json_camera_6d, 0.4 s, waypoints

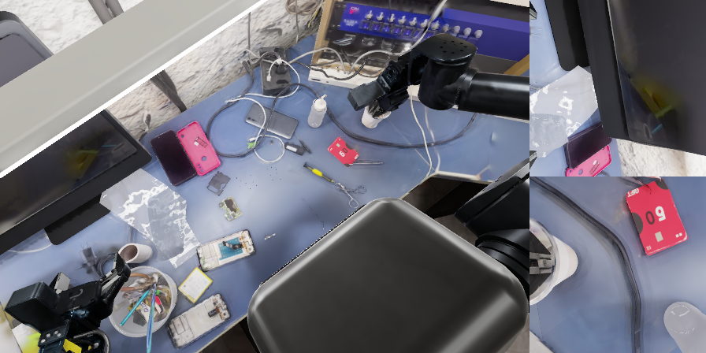R 323 -192 869, 0 27 96, -42 -87 24, 7. L -347 171 608, -25 -60 76, 95 -32 6, 107. Camera 853, 0 -27 -96
{"right": {"position": [0.323, -0.192, 0.869], "rotation": [-0.907, 0.407, -0.110, -0.422, -0.873, 0.244], "gripper": 0.007}, "left": {"position": [-0.347, 0.171, 0.608], "rotation": [-0.202, -0.733, -0.650, 0.946, -0.317, 0.064], "gripper": 0.107}}

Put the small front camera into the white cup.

{"right": {"position": [0.324, -0.189, 0.878], "rotation": [-0.908, 0.403, -0.111, -0.419, -0.874, 0.247], "gripper": 0.000}, "left": {"position": [-0.347, 0.171, 0.608], "rotation": [-0.202, -0.733, -0.650, 0.946, -0.317, 0.064], "gripper": 0.107}}
